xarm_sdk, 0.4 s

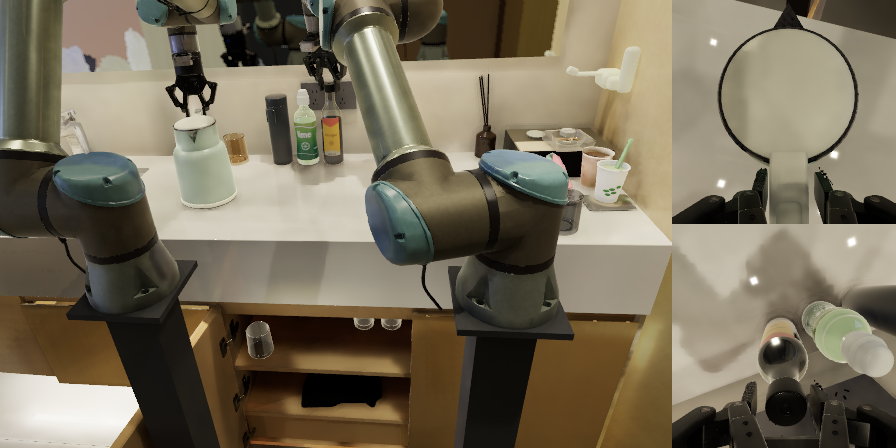R 808 65 240, 15 -7 -99, 37 93 0, 48. L 626 417 211, -20 -5 -98, -26 96 1, 40. Camera -611 -143 592, 86 13 -50, 12 -99 -6
right.set_servo_cartesian([808.1, 64.9, 240.3, -179.7, 9.5, 158.6])
right.set_gripper_position(467)
left.set_servo_cartesian([625.9, 417.0, 210.9, 179.7, -11.8, -164.7])
left.set_gripper_position(388)

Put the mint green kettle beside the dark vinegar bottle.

right.set_servo_cartesian([775.5, 29.4, 285.9, -179.8, 11.0, 159.3])
right.set_gripper_position(506)
left.set_servo_cartesian([617.8, 414.3, 190.3, 179.6, -12.1, -164.6])
left.set_gripper_position(389)
